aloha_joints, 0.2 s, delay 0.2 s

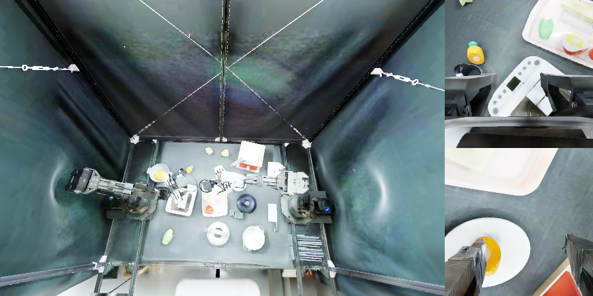R joints -10 21 -7 -11 73 -29, 117 -24 115, 19 1 -98, 90 39 18, 44. L joints -4 -30 55 40 42 -59, 75 205 124, 40 -46 -79, -84 -52 -13, 51. Camera -218 7 1238, 44 -1 -90, 2 -100 2
[-0.061, -0.521, 0.966, 0.705, 0.727, -1.032, 0.78, -0.183, 0.360, -0.118, -0.187, 1.272, -0.514, 0.68]

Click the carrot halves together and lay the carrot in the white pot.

[0.144, -0.367, 0.782, 0.531, 0.825, -0.814, 0.78, -0.174, 0.112, 0.282, -0.281, 1.074, -0.453, 0.70]
